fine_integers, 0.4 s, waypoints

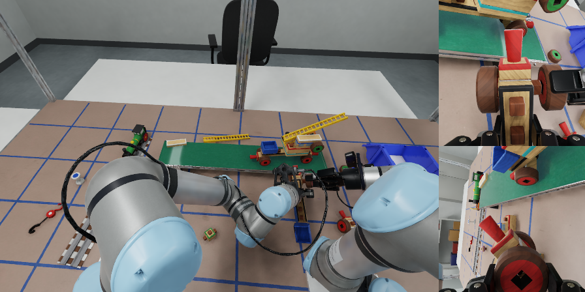R 383 -259 185, 17 87 -46, 9 -48 -87, 52. L 350 -215 162, 55 -48 -68, -21 -87 45, 32. Camera -110 57 897, 67 3 -74, 6 -100 1
38262,-25866,18490,-20536,70,-2321,5191,34973,-21524,16236,24921,-768,8326,3188

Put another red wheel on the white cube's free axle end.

38271,-25684,18436,-20564,27,-2287,1132,34914,-21535,16154,24981,-795,8297,0
